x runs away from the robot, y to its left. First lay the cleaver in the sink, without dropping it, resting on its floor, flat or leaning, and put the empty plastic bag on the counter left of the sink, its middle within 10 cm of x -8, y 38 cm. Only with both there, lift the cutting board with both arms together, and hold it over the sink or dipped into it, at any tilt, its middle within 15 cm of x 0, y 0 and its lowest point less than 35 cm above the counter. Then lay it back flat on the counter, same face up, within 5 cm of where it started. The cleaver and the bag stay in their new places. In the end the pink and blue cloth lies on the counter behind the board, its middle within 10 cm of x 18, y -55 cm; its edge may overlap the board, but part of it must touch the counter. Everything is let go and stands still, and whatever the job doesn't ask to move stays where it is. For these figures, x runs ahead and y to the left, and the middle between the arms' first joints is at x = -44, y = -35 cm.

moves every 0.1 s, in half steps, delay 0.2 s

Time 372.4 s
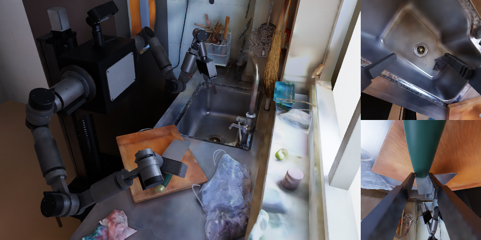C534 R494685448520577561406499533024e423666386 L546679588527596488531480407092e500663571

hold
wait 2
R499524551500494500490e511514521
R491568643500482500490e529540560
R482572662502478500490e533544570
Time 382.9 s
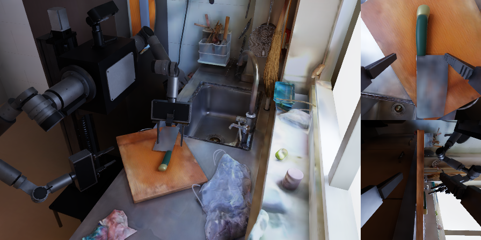C534 R432697478572501569502400500070e318659435 L491686477494594466401500517092e503650562

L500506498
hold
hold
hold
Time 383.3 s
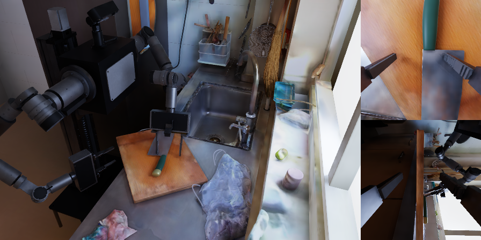C534 R432697478572501569502400500070e318659435 L490692473494593465401500516092e502651562

L502504502
L502504502
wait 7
L494470499494500501500e508490503
L475414496484502502500e523472507
L471402498482502503500e525468506
L486450500490502501500e513484504
L500492502
hold
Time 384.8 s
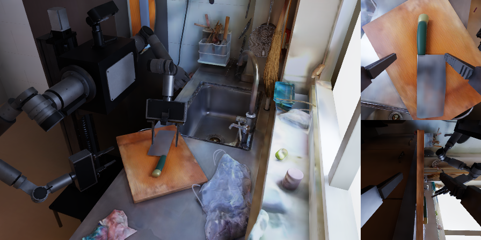C534 R432697478572501569502400500070e318659435 L486679473493590457402500517092e505647563

hold
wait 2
L495530482e491508495
L491586453e476526491
L489598451e475530492
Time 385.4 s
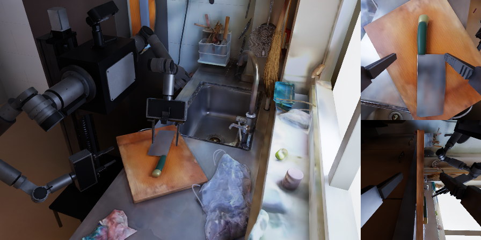C534 R432697478572501569502400500070e318659435 L486680472493590457401500517092e505648563

L493550479e485516496
L497510496
hold
hold
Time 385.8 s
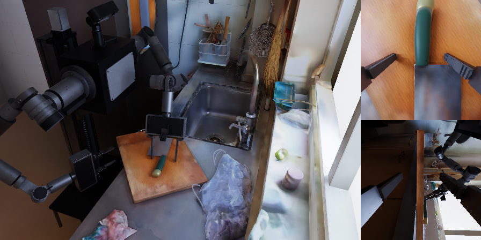C534 R432697478572501569502400500070e318659435 L485694466493590458401500517092e502652562

hold
hold
L500500500500502500460
L500500500500502500460
L500500500500500500460
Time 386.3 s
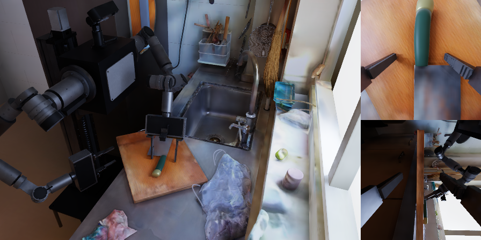C534 R432697478572501569502400500070e318659435 L485694466493590458401500517087e502652562

L500500500500500500460
L500500500500500500460
L500500500500500500460
L500500500500500500470
